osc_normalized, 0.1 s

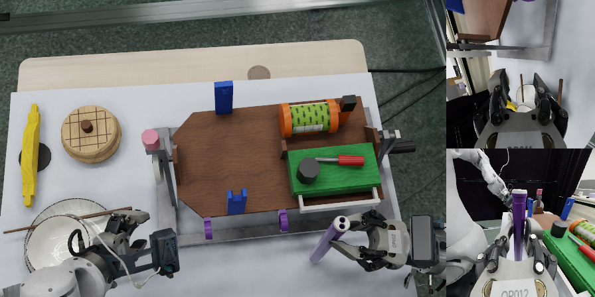R 297 -125 209, 18 96 21, 98 -19 0, 23. L 354 195 101, 60 -39 -69, -77 -5 -64, 51. Camera 129 62 1014, 37 -3 -93, -7 -100 0

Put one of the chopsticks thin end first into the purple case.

[0.000, 0.000, 0.000, 0.000, 0.000, 0.000, 1.00, 0.040, 0.075, -0.068, 0.020, 0.097, 0.050, 0.18]
